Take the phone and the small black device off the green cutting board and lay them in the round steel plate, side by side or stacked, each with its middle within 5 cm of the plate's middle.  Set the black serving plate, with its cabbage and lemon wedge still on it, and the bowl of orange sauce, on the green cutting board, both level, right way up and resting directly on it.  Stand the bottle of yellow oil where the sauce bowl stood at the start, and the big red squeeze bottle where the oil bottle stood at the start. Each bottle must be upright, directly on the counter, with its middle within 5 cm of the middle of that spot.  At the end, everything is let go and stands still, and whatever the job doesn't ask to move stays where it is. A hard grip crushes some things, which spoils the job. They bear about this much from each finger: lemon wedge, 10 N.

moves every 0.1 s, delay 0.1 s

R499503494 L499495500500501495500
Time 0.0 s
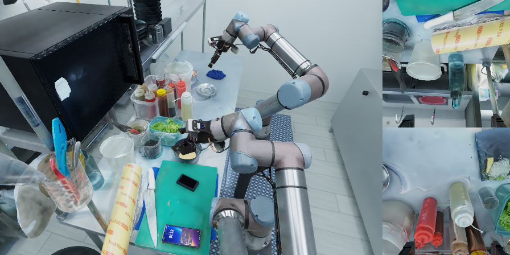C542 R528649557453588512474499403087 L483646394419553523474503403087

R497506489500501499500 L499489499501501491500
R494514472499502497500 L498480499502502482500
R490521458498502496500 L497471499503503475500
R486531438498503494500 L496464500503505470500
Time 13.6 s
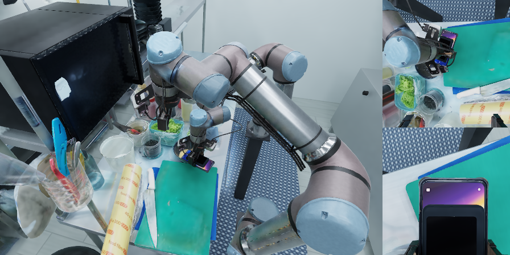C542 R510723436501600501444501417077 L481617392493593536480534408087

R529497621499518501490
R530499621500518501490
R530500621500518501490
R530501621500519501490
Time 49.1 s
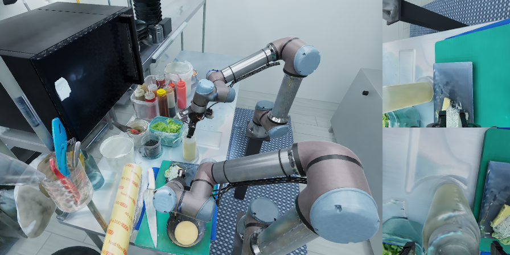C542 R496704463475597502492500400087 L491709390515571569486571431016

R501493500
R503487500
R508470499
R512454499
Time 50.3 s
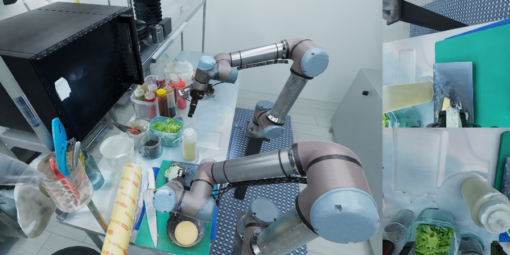C542 R498684489475597504484500401087 L491709390514571569485571431016

R489498617500509500500
R489498618500509500500
R489498618500509500500
R489498618500509500500
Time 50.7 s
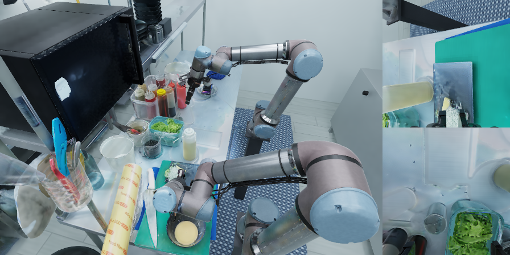C542 R494683517475597506477500403087 L491709390514571569485571431016

R488498618500509500500
R488498618500509500500
R488498618500510500500
R488498619500510500500
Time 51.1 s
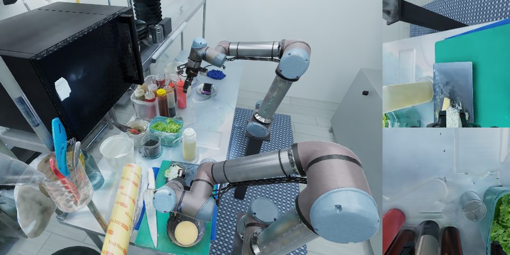C542 R491683546476597508469500405087 L491709390514571569485571431016

R488499618500510500500
R488499618500509500500
R487510603500508501500
R486521588500506501500
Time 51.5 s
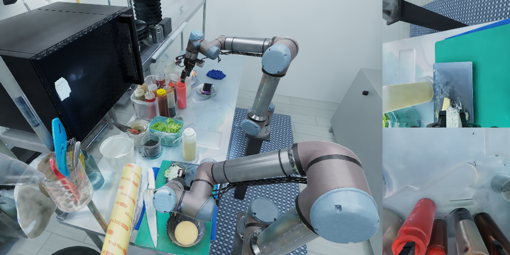C542 R488682574477597510461500408087 L491709390514571569485571431016

R488526562500504501500
R489528541
R493522523
R495515512
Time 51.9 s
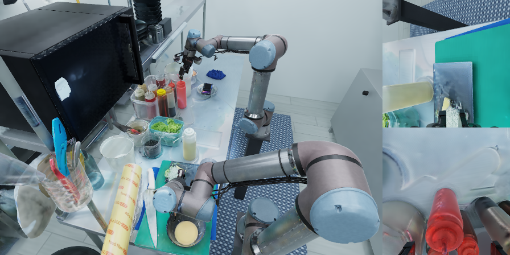C542 R485688588476597510458499409087 L491709390514571569485571431016

R498509506
R499505502
R500503501
hold
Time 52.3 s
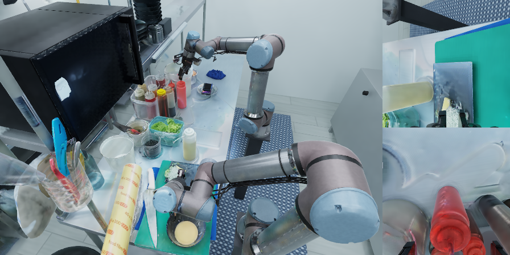C542 R484690589476597510458499409087 L491709390514571569485571431016

hold
hold
hold
hold
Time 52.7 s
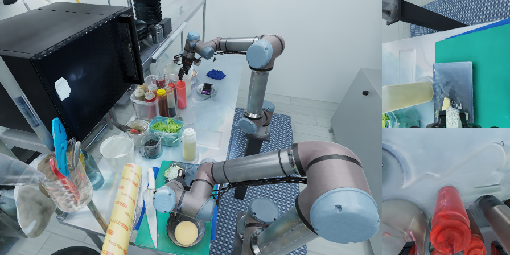C542 R485691589476597510458499409087 L491709390514571569485571431016

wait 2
R498505500
R496511501
R492525503
R489537504
R489541504
R489541504
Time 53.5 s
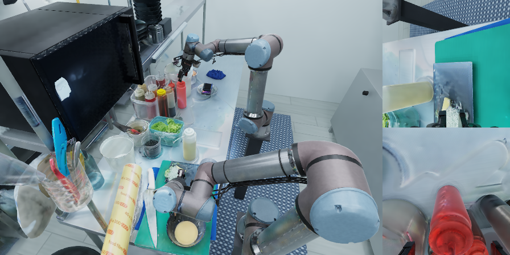C542 R483697590476597510458499409087 L491709390514571569485571431016

R492534503
R493527503
R496518502
R497511501
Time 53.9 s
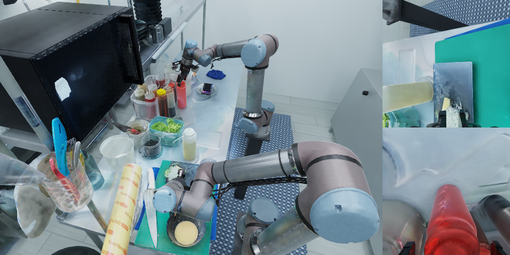C542 R481705591476597510458499409087 L491709390514571569485571431016

R499506500500500499460
R499503500500500499460
R500501500500500500460
hold
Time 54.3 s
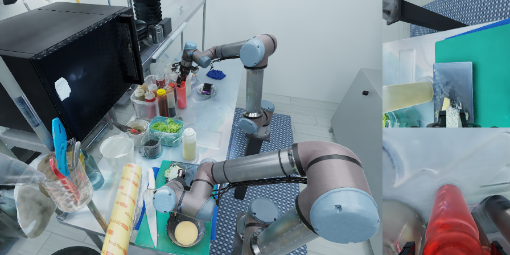C542 R480706591477597510458500409079 L491709390514571569485571431016

R500498500500500500467
R500498500500500500478
R500498500500500500478
R500499500500500500478
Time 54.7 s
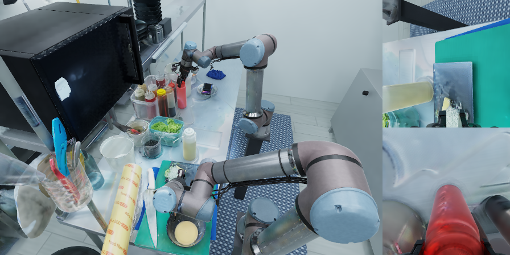C542 R481706591477597510458500409067 L491709390514571569485571431016

R500493500
R499487500
R499471500
R499455500
R503451485501497500490
R506451470501494500490
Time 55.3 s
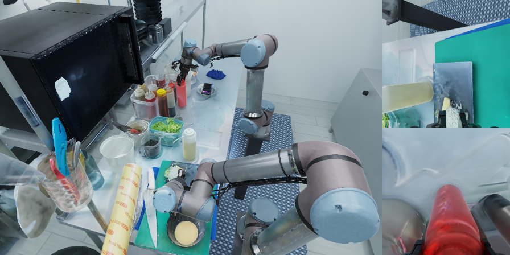C542 R480699591477597510458500409067 L491709390514571569485571431016

R512471446501489500490
R516489426501485501490
R519506413500483501490
R520517406500482501490
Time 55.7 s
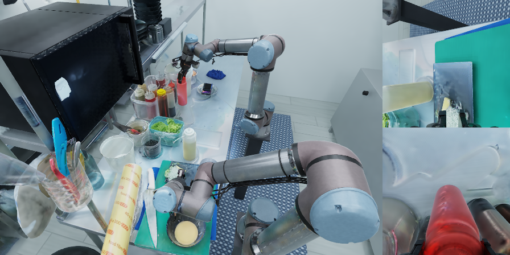C542 R483693578476597508467500406067 L491709390514571569485571431016

R518522416500483501490
R516525427500485500490
R511527449500490500490
R507529468500493500490
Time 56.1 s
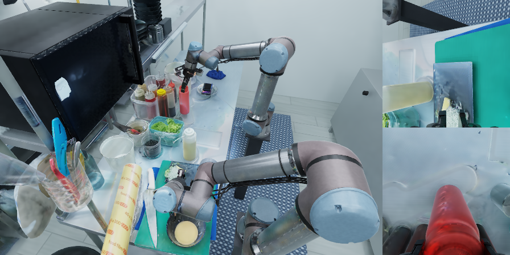C542 R487699558475597505480500402067 L491709390514571569485571431016

R504526482500497500490
R502522491
R501516496500499500520
R501510498500500500520
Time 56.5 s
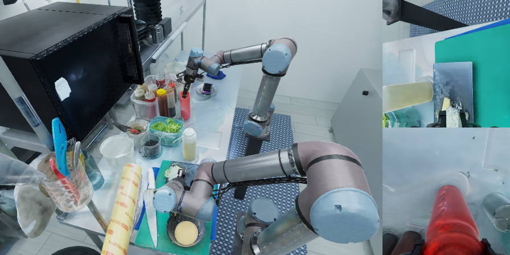C542 R488704554475597504483500402067 L491709390514571569485571431016

R500506499500500500520
R500503500500500501520
R500501500500500501520
hold
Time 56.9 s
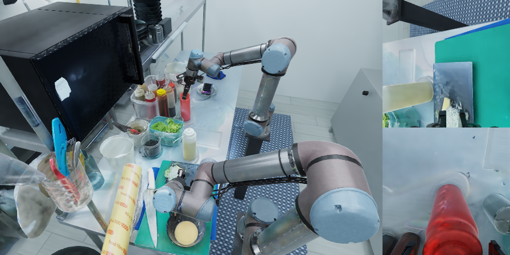C542 R488706554475597504483500402087 L491709390514571569485571431016

hold
hold
hold
R501494500
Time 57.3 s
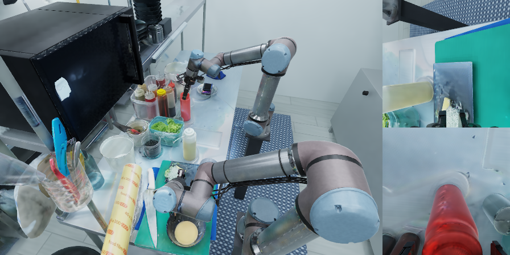C542 R488706554474597504483500402087 L491709390514571569485571431016

R503489499
R507474499
R510460498
R515446497
R518436497
